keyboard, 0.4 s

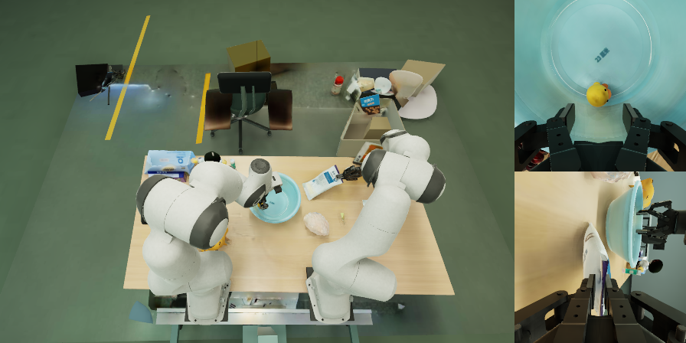R 388 1153 569, -92 38 -11, -38 -92 -3, 10. L 9 1155 453, 0 100 0, 35 0 -94, 52. Camera 1237, 0 89 46, 100 0 0

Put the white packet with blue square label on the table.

R> x9
